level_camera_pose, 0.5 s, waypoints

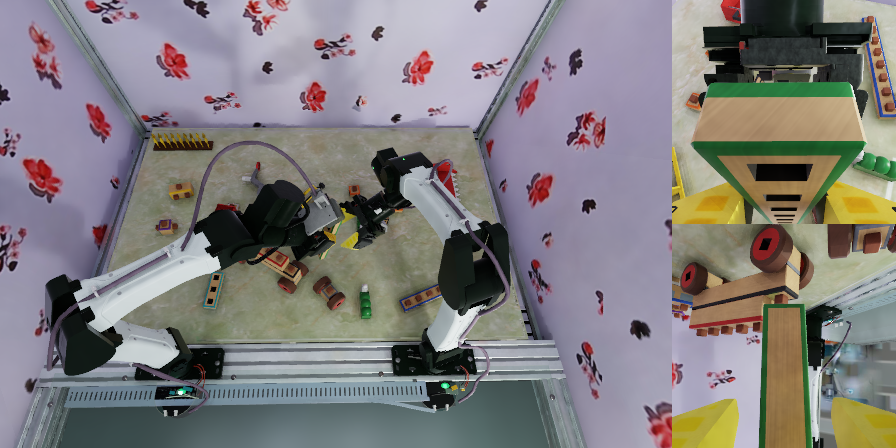R 27 724 373, -76 57 -31, 43 8 -90, 47. L -5 670 353, 67 64 37, 42 8 -91, 31. Camera 912, 2 88 48, 100 -2 0
R507681343424557469543508410047 L499668338567564537542508409031

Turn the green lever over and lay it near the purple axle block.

R507681343424557469543508410048 L483660345550574544545522413000
